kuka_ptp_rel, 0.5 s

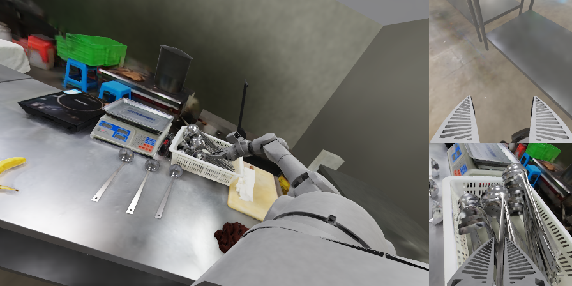R joints -71 -71 28 -60 23 -13 54, 486 -735 127, 68 2 -73, 32 -91 28, 18. L joints 67 0 0 -102 0 54 1, 447 231 -198, 52 1 -86, 0 -100 -1, 119. Base. Head -48 39. Camera 49 -22 636, 49 -74 -47, -65 -66 37

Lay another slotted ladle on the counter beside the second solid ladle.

R: PTP_REL {A1 0.65, A2 0.07, A3 -0.13, A4 0.07, A5 -0.27, A6 -0.01, A7 0.16}
R: GRIP(19.2)
